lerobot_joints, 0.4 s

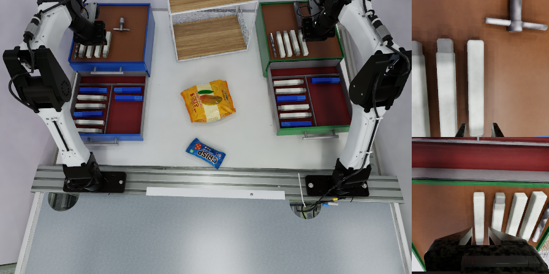R joints 9 126 121 -65 1 3, 501 -321 155, 32 4 -95, -10 99 1, 23. L joints 4 120 108 -60 8 2, 479 411 150, 31 -11 -94, -1 -99 11, 22. Camera -162 28 898, 35 1 -94, 1 -100 0
{"right_j1.pos": 8.9, "right_j2.pos": 126.1, "right_j3.pos": 121.0, "right_j4.pos": -65.2, "right_j5.pos": 0.7, "right_j6.pos": 3.5, "right_grip.pos": 24, "left_j1.pos": 4.3, "left_j2.pos": 119.9, "left_j3.pos": 108.3, "left_j4.pos": -60.3, "left_j5.pos": 8.2, "left_j6.pos": 2.4, "left_grip.pos": 23}

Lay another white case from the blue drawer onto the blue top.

{"right_j1.pos": 8.3, "right_j2.pos": 124.1, "right_j3.pos": 123.7, "right_j4.pos": -71.0, "right_j5.pos": -2.5, "right_j6.pos": -9.9, "right_grip.pos": 24, "left_j1.pos": 2.6, "left_j2.pos": 118.6, "left_j3.pos": 112.6, "left_j4.pos": -65.2, "left_j5.pos": 3.5, "left_j6.pos": -12.0, "left_grip.pos": 23}
